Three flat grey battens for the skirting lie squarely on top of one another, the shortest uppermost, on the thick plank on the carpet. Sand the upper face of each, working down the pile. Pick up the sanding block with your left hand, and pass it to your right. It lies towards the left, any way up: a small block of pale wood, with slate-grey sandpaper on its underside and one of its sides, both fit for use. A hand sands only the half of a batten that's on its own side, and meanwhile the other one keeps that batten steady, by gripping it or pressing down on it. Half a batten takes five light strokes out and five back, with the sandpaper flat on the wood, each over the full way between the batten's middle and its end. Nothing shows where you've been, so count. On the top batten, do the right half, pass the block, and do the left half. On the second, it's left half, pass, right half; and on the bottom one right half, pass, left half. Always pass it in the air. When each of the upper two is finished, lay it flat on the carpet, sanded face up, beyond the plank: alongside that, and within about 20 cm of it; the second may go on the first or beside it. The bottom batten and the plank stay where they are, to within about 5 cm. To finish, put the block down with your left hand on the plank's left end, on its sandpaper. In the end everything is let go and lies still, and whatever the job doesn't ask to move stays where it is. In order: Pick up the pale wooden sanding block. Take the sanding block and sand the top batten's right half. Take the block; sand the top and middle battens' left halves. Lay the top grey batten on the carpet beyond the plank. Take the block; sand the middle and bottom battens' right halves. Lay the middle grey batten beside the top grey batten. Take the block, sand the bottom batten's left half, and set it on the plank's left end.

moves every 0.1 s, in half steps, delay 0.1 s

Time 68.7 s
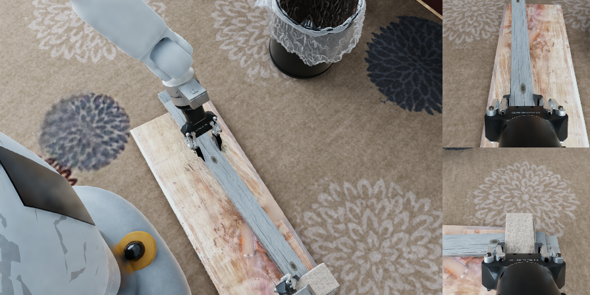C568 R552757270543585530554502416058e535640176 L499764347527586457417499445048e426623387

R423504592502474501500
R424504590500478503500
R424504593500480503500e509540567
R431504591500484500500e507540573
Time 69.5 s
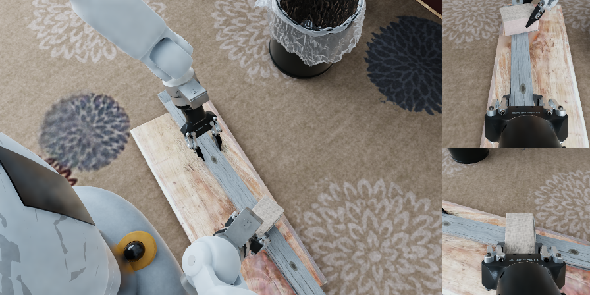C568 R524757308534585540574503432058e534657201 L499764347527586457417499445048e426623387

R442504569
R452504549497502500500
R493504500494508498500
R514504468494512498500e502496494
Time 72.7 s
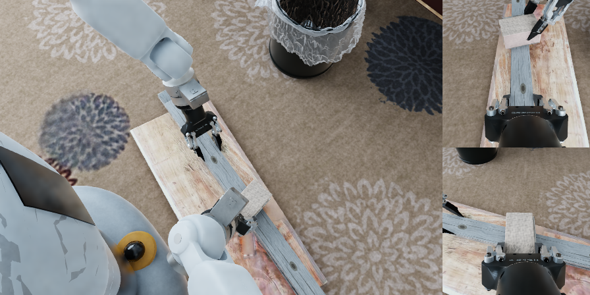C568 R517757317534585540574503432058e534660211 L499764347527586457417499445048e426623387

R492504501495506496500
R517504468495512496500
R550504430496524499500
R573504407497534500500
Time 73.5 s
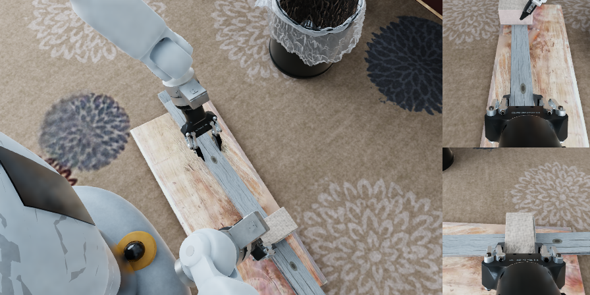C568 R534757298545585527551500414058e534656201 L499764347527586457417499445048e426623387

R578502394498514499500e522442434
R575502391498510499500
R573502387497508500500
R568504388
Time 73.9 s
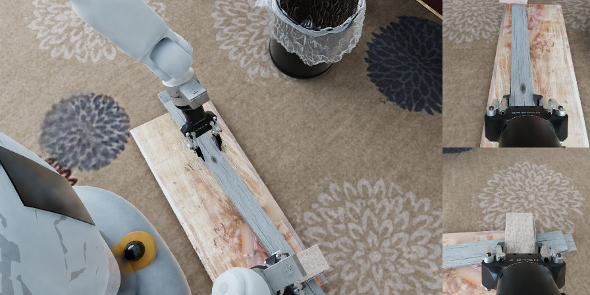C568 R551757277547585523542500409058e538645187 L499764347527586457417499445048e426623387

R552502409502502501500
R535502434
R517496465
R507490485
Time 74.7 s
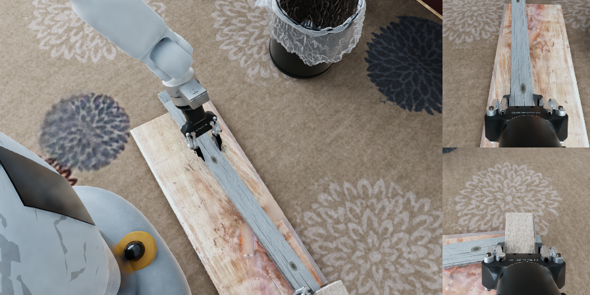C568 R561756260547586522541501409058e538633175 L499764347527586457417499445048e426623387

R499504502502500501500
R499510502
R487510508502494501500
R471508515500488500500
R450508540500476500500
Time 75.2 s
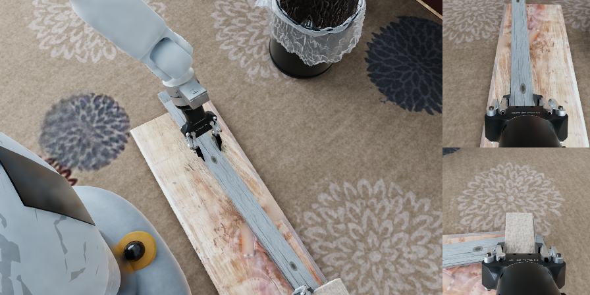C568 R560757261546585525544502410058e538634176 L499764347527586457417499445048e426623387

R434506563500468503500
R428504581500466503500
R427504590502464501500
R425504591502468501500
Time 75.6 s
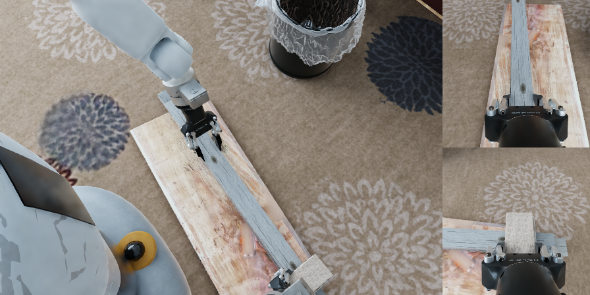C568 R549757275540585534562502422058e539638181 L499764347527586457417499445048e426623387

R428504588499474502500
R428504591499480502500e509540567
R430504592502484501500e506542575
R431504591500490500500
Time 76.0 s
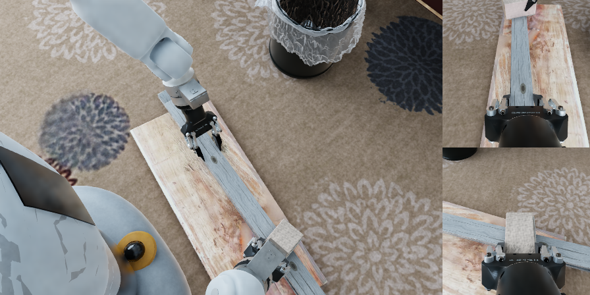C568 R534757294533585540575502433058e540646192 L499764347527586457417499445048e426623387

R432504589
R427504593500500503500
R430504592502504501500
R441504571500506500500
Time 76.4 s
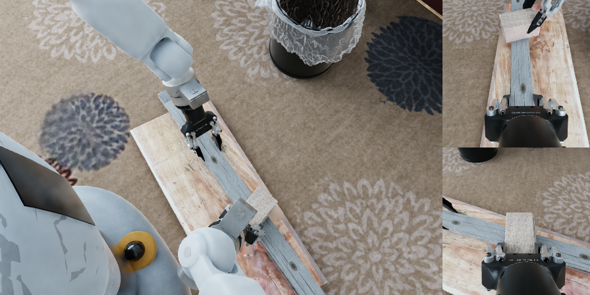C568 R521757313533585541576502435058e537656208 L499764347527586457417499445048e426623387

R450504550497506500500
R492506501497512498500
R517504468495518496500
R553506427494530498500e505492466
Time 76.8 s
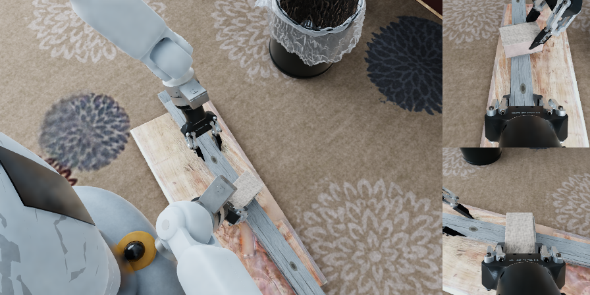C568 R515757320536585538571501430058e532662216 L499764347527586457417499445048e426623387

R569506409499540502500e509484449
R584504400498540499500
R579504399497536500500
R580504398499528502500
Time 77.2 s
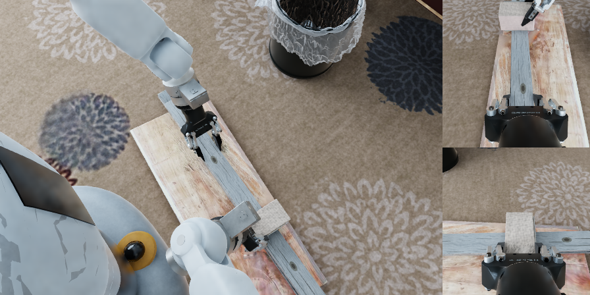C568 R530757302545585526550500413058e534658206 L499764347527586457417499445048e426623387

R583504397500520500500
R577504393498512499500
R571504391498508499500
R569504386499502502500
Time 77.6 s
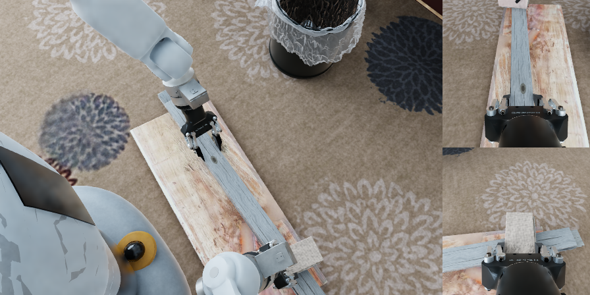C568 R548757281548585520538500408059e537649191 L499764347527586457417499445048e426623387

R570504385499496502500e517418428
R555502404499496502500e511430446
R538502431502496501500
R503502477502490501500
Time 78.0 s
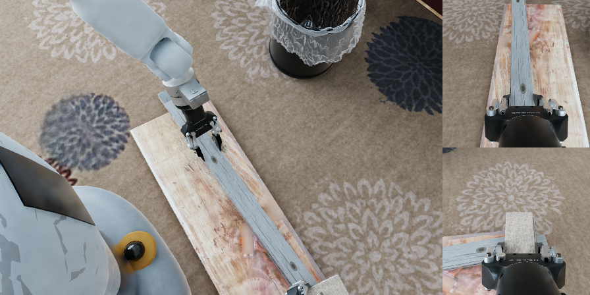C568 R560757262547585522540502408058e539635178 L499764347527586457417499445048e426623387

R476506502500486500500
R447506543502476501500
R434504563500468503500
R425504581500464503500
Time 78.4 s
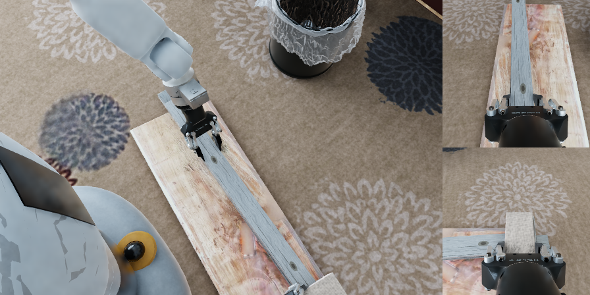C568 R556757265544585529552502414058e539634178 L499764347527586457417499445048e426623387

R425504589502464501500
R424504593502470501500
R425504591499474502500e513534562
R426504594499478502500e511538571
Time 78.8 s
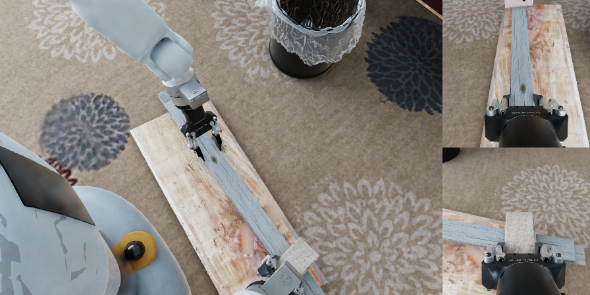C568 R542757283536585538570502428058e541640186 L499764347527586457417499445048e426623387

R430504592500484500500
R431504591500492500500
R430504592
R427504595
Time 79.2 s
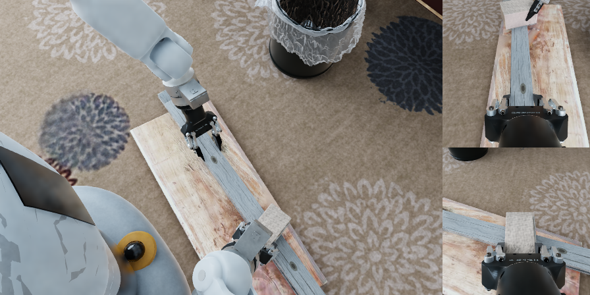C568 R530757300533585541576502435058e541648199 L499764347527586457417499445048e426623387

R429504594502502501500
R441504571500506500500
R452504549497508500500e474532563
R490506503496512499500e488514526
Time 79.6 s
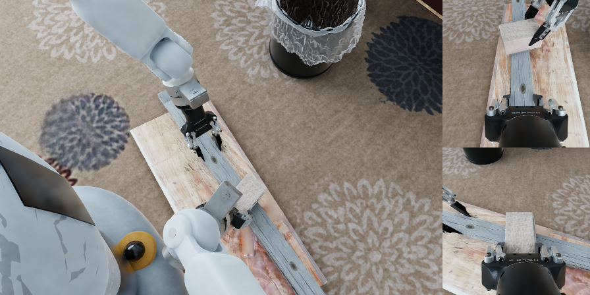C568 R515757320534585540574502433058e535659216 L499764347527586457417499445048e426623387

R517504468495516496500
R553506427495530496500
R567506408499540502500
R580506398499540502500
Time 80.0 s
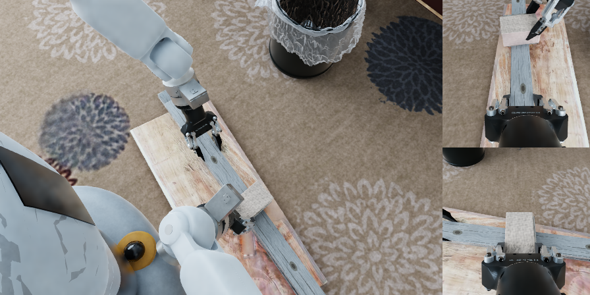C568 R521757312541585532562500421058e534660214 L499764347527586457417499445048e426623387

R580504398498536499500
R580504398498528499500
R580504398499520502500e522452434
R580504392497514500500e525440428
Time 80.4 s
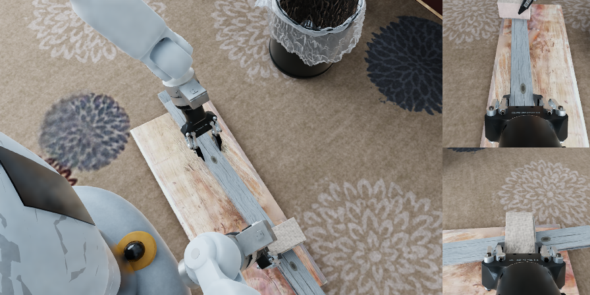C568 R539757292547585522542501409059e536654200 L499764347527586457417499445048e426623387

R578504388497508498500
R570504388500500500500
R567504385499494502500
R551504403499494502500
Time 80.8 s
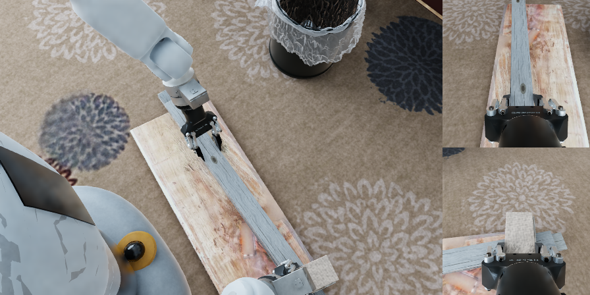C568 R555757271548585521539501408059e539641185 L499764347527586457417499445048e426623387

R533504430500496503500
R499504474502492504500
R476506502502488501500
R450506540502476501500
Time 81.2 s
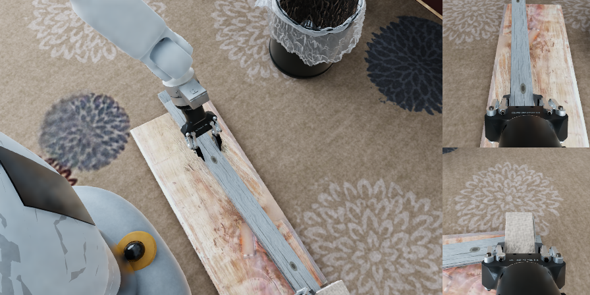C568 R561757260546585524543502410058e540633177 L499764347527586457417499445048e426623387

R434506560499468502500
R423504582500466503500
R421504591500466503500e517526551
R424506590500468503500e516528558
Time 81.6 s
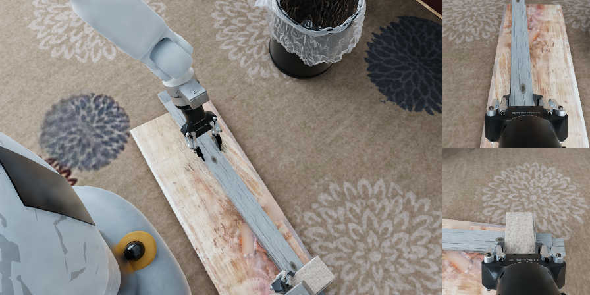C568 R550757273541585533561502421058e541636182 L499764347527586457417499445048e426623387

R423504592502472501500
R427504590500480500500
R428506588499484502500
R427506593500490503500
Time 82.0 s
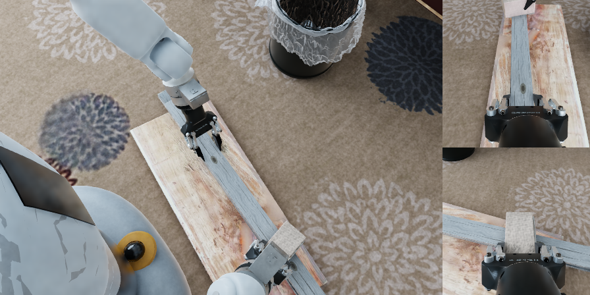C568 R535757293534585540574502433058e542644194 L499764347527586457417499445048e426623387

R429506589
R428504591
R429506589500502500500
R442506569498506499500e474542581
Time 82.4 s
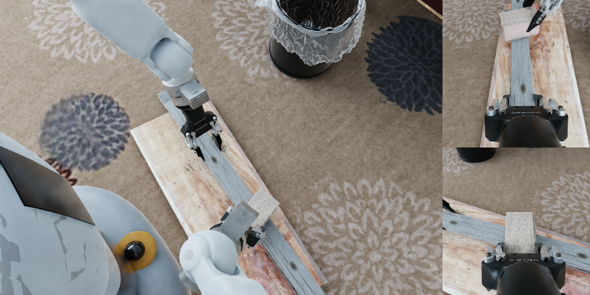C568 R522757312533585541575502434058e539654209 L499764347527586457417499445048e426623387

R450506550497506500500e476530565
R476498522
R489492504
R500494497
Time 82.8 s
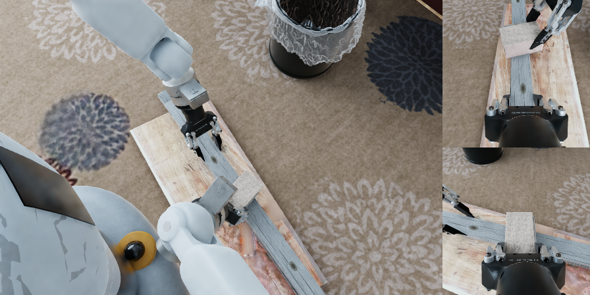C568 R514757320534585539573502432058e536659220 L499764347527586457417499445048e426623387

R499496502
hold
hold
R499484502500500500490 L500500500500500500528
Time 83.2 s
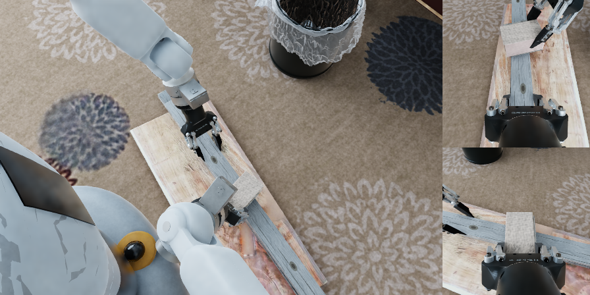C568 R514756320534585539573502432058e536659220 L499764347527586457417499445048e426623387

R499470502 L500500500500500500528
R511460508501480483490 L500486500500500500537
R520458513500460467490 L500474500500500500521
R523470510497450458490 L506442502506500492510
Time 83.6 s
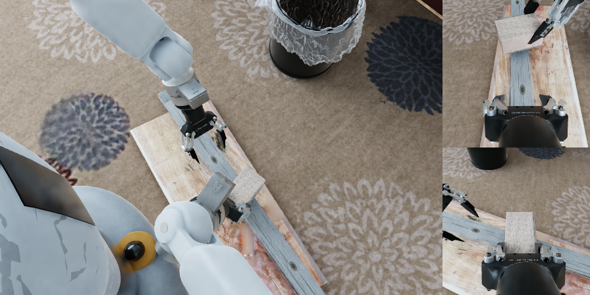C568 R515750321538582543580495440058e538656220 L499762347527586457417498445081e425622387

R526478509496444452490 L507416500511500486500
R528484509495444451490 L522418491523500467500
R531486509495444451490 L534434488533502450500
R533486510495444451490 L525454474533502447500
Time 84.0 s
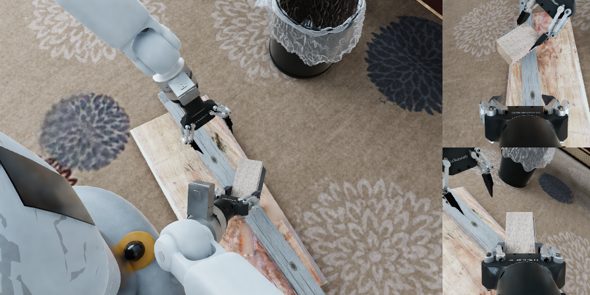C568 R519744325544569558590464475058e545649224 L504747349544585470419523446087e416614391

R535486507495444451490 L525464477533500447500
R536486509496444449490 L524472475534502448500
R537486508496446449490 L526474479536502447500
R531490506496454456490 L534484468527500458500
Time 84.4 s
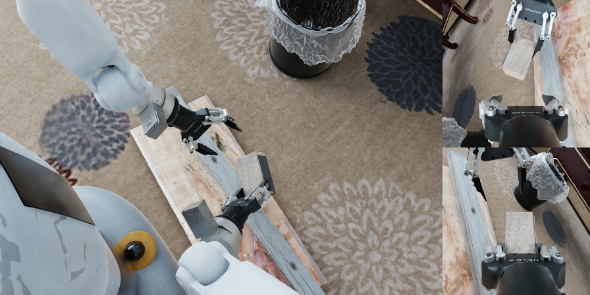C568 R524741327538555574573433512058e551640229 L511739346575565491437566459087e410619390

R527490508497460465490 L540496457520500470500
R518494506498472476490 L551498453512500484500
R515498504498484483490 L545508454
R503500502498492493490 L542504461
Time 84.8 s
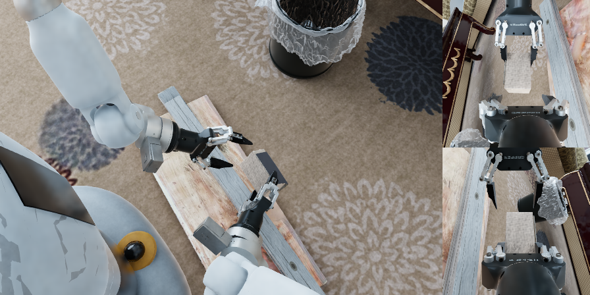C568 R528739328530548582552419528058e555632234 L519738337586552498450581468087e417631386

L534504468
L522504481
L516502489
L507502498500500500460
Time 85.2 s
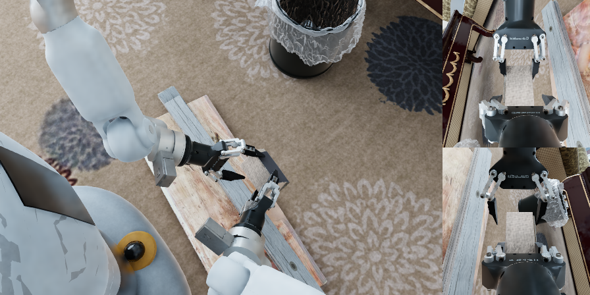C568 R529739328530548582550419530058e555631235 L525738331586551498451581468087e423634383

Re500498510 L502502501500500500460
Re500498510 L499502504500500500460
R500498503 L499502504500500500460
R502496504 L499502504500500500460
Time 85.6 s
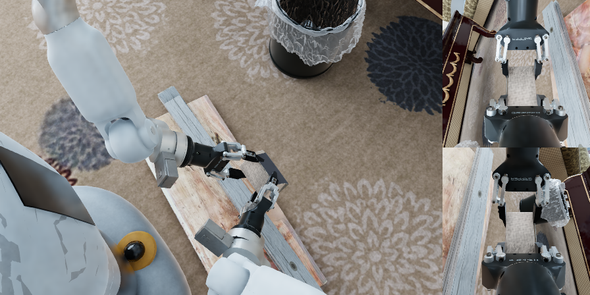C568 R528739328529549582550419531058e555631235 L526738331586551497451581468058e423635383

R500496503 L499502504500500500460
R500498503 L499502504
L498502503
hold
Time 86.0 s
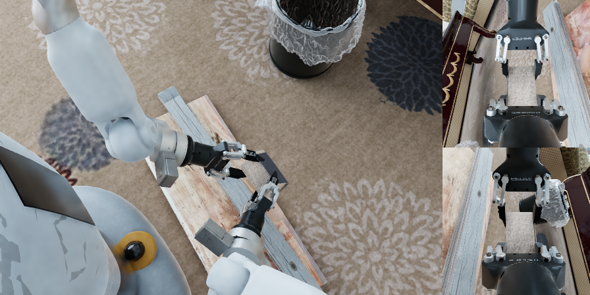C568 R528739328529549582550419531058e555631235 L526738331586551497451581468058e423634383

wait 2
R500498500500500500524
R500498500500500500524
R501502498500500500518
R498506496499500502505 L505496496
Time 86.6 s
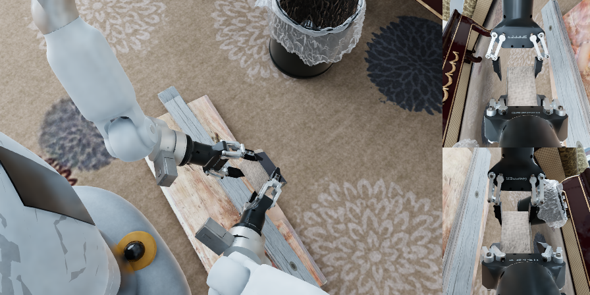C568 R529738329529548583549418530079e556630236 L525739332586552497450581468059e423634383

R499508494 L505494496
R499506494 L505494496
R501504496 L505494496
R508502483 L505496496
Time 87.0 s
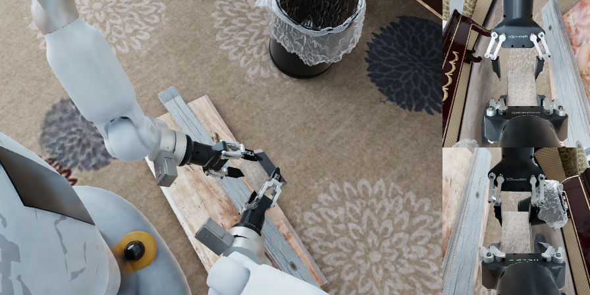C568 R529738329529548583550418530081e556630235 L526739332586551497450581468059e423634383

R515500471 L502496497
R529498439499500502500
R541494416498500503500
R532516409478500529491 L497502500496492502490
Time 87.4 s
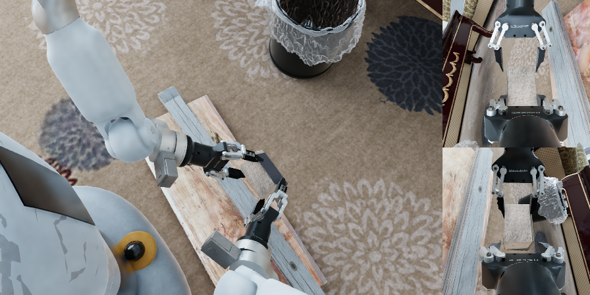C568 R533738320529549583550419530081e558626230 L526739331586551497451581468059e423635383

R511534420463500552491 L497506498489486504490
R507524448462500557493 L490512487476470509490
R501530456461500558500 L487514485464458511490
R505534461462500557500 L482516474456450512490
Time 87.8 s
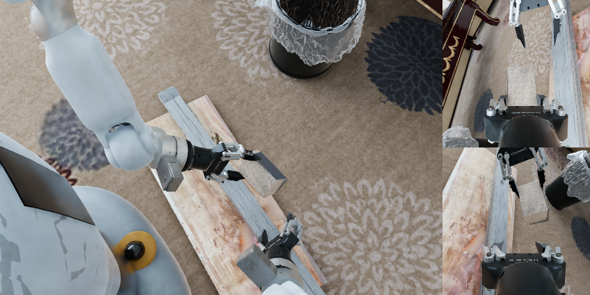C568 R533746303504576565575455548073e562612223 L525741331583555505454574451059e421639381

R512542461462502557500 L483518477455446513490
R514550475473500539500 L485516473453446515490
R520554490483500522500 L487516475453446515490
R507552490492500511500 L487514475453444512490
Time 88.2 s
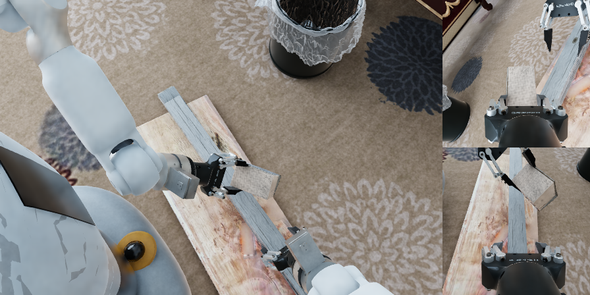C568 R533755296474585546584497554072e562610226 L521745327572568516474547416059e416649375

R510542500 L485516473453444512490
R504526501 L485516473455446513490
R502516501 L487516478455446513490
R500506503 L490524480459452511490
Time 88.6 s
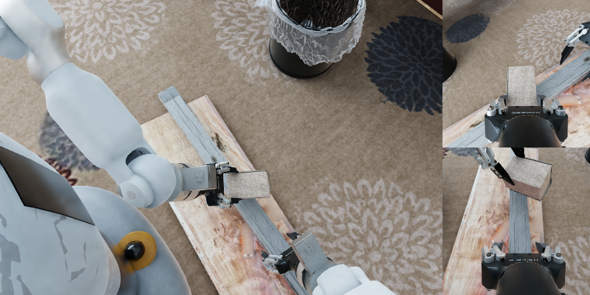C568 R534762295472585544584500554072e561616229 L517749323557580518510515402059e413658368

L492532484467460510490
R500500503500500500460 L495528494484478505490
R500500503500500500460 L498522499494494501490
R499500502500500500460 L498516499
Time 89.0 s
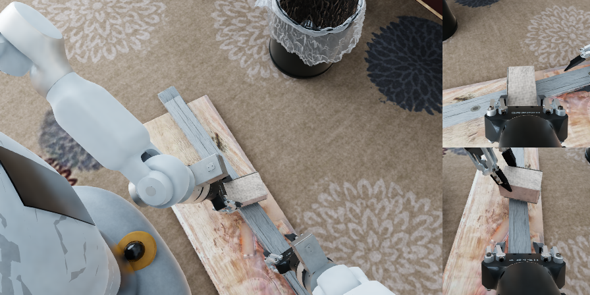C568 R534763296472585544584500554055e561617230 L516754321549586515532498405059e412663364

R499500502500500500460 L500510497
R499500502500500500460 L499508494
R499500502500500500460 L498510493
L496512495
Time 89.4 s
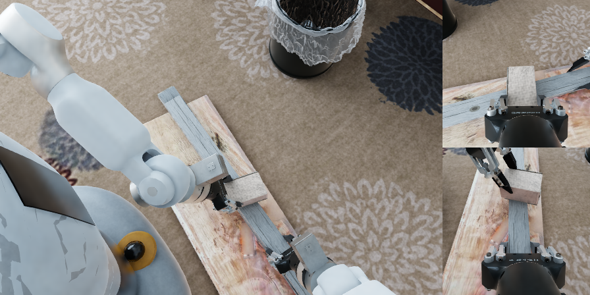C568 R534763296472585544584500554048e561617230 L516755322549586515532498405059e412663363

L496514495
L494512495
L491512496
L491512496
